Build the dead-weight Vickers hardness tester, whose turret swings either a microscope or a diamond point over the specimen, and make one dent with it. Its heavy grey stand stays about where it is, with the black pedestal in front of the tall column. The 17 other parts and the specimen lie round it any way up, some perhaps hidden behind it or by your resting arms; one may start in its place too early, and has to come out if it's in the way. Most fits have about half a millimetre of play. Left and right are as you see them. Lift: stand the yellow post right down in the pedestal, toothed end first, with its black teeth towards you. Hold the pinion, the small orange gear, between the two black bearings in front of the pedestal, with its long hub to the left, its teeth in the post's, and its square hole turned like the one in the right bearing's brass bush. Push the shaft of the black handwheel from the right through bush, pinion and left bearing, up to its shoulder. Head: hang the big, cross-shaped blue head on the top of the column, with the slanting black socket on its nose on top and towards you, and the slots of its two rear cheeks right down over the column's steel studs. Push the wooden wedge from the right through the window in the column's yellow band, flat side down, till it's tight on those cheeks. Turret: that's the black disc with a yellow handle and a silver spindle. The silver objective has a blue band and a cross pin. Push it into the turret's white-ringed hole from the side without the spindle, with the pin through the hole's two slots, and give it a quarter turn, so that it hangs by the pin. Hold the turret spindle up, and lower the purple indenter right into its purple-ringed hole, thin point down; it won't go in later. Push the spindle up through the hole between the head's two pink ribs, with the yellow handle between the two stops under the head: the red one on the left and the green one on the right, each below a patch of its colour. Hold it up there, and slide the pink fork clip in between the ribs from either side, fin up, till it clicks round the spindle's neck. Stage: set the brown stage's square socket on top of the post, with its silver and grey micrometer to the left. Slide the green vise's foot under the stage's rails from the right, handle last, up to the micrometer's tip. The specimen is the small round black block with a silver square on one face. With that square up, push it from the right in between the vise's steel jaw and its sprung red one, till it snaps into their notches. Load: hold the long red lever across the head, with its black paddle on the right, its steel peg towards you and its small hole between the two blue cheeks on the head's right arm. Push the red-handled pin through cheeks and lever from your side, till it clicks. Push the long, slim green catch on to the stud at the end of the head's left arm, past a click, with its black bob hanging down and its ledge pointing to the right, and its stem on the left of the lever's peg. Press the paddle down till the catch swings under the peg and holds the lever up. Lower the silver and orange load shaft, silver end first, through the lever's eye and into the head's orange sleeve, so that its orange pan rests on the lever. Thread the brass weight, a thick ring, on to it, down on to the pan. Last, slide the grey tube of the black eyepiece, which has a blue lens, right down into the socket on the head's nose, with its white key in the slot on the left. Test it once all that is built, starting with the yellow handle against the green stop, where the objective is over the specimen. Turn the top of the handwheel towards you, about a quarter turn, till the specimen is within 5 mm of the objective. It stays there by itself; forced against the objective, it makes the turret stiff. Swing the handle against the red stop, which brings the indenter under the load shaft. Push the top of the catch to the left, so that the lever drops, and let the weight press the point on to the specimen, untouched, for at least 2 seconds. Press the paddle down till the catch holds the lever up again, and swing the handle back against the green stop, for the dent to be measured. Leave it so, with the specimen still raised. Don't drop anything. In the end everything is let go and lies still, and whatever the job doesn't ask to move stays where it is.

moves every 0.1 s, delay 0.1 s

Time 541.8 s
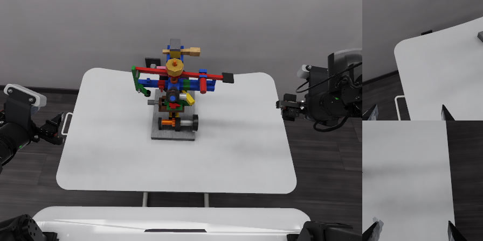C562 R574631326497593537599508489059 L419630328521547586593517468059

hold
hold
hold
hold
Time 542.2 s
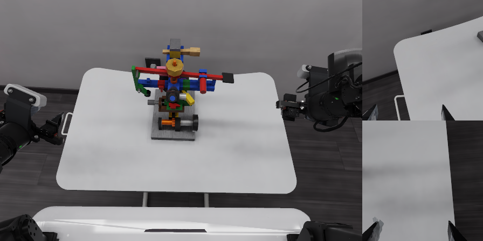C562 R574631326497593537599508489059 L419630328522547586593516468059

hold
hold
hold
hold
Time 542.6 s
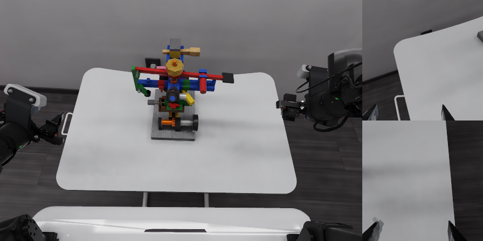C562 R574631326497593537599508489059 L419630328522547586593516468059

done
